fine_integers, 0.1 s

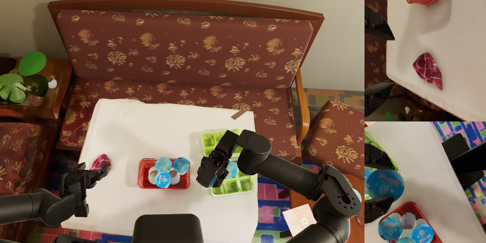R 329 -119 180, -23 13 -97, 51 86 0, 53. L 370 339 142, 64 3 -77, -4 100 1, 85. Camera 58 -40 1220, 45 3 -90, 6 -100 0
32900,-11919,18029,-7703,-27805,-966,5315,37034,33945,14193,-450,24420,312,8464

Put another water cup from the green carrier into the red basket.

32900,-8086,18554,-7948,-27808,-1140,4184,37039,33923,14194,-472,24418,302,8534
